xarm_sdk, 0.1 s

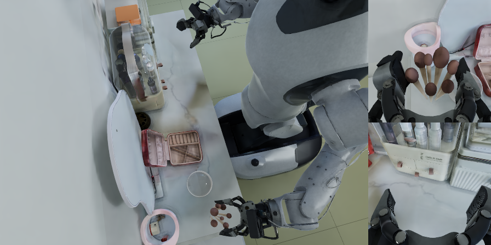R 248 -345 188, 93 24 -28, 25 -97 -2, 121. L 310 393 234, 98 -14 -15, -14 -99 -1, 76. Camera 401 309 961, -8 -32 -94, -97 24 0
right.set_servo_cartesian([247.9, -345.0, 188.1, -175.7, -73.9, 10.2])
right.set_gripper_position(850)
left.set_servo_cartesian([309.6, 392.8, 234.4, -177.2, -81.6, -10.9])
left.set_gripper_position(538)

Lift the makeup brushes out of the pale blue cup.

left.set_servo_cartesian([272.1, 393.1, 196.3, -178.7, -80.6, -9.6])
left.set_gripper_position(251)
